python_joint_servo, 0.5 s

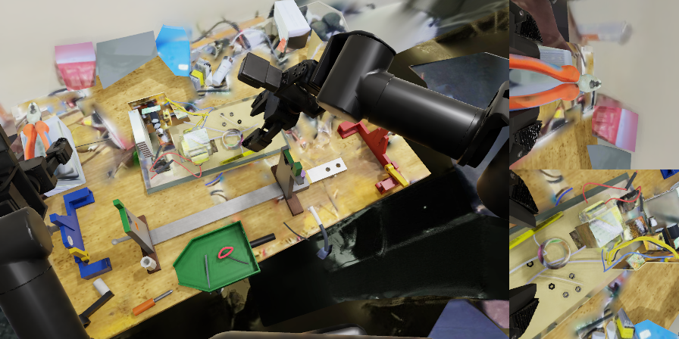R joints -73 -30 81 -74 -47 44 30, 582 -52 87, 23 50 -84, 91 -41 0, 67. L joints -19 8 14 -107 -1 66 -9, 603 392 127, 80 14 -58, 16 -99 -1, 55. Camera 157 24 823, 40 -9 -91, -21 -98 0
right.servo_j([-1.276, -0.519, 1.414, -1.297, -0.824, 0.769, 0.529])
right.gripper.move(0.067)
left.servo_j([-0.332, 0.144, 0.248, -1.859, -0.014, 1.151, -0.155])
left.gripper.move(0.055)

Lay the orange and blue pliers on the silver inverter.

right.servo_j([-1.275, -0.519, 1.414, -1.300, -0.826, 0.771, 0.528])
right.gripper.move(0.066)
left.servo_j([-0.333, 0.158, 0.251, -1.731, 0.078, 1.026, -0.048])
left.gripper.move(0.015)
